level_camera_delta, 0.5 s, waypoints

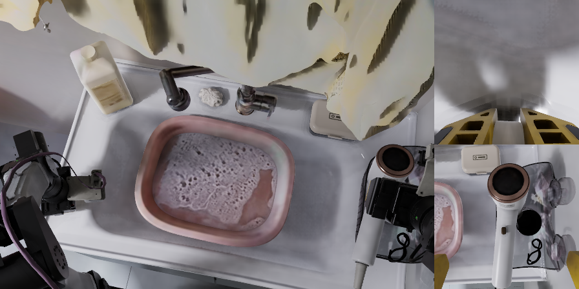R 315 753 156, 11 88 46, 97 0 -22, 94. L -345 1073 221, 0 100 -1, 15 -1 -99, 18. Camera 1085, 0 95 31, 100 0 0

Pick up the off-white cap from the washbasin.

R500500500 L530448509519506485482
